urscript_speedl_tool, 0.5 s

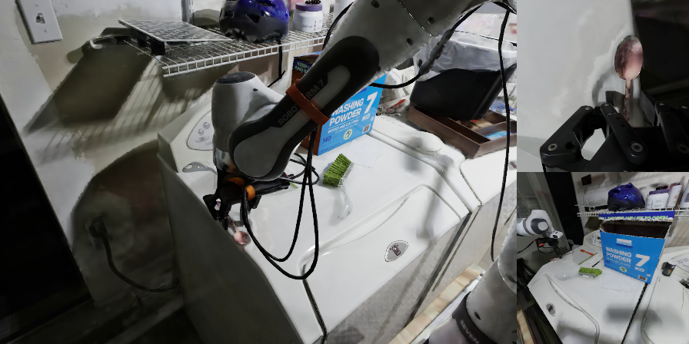R -41 523 538, -1 100 -2, -89 -2 -45, 38. Camera 539, 2 57 82, 100 -3 0

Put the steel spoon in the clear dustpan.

speedl(in_tool([-0.001, 0.001, 0.002, 0.01, 0.01, 0.00]), a=5)
rq_move(254)
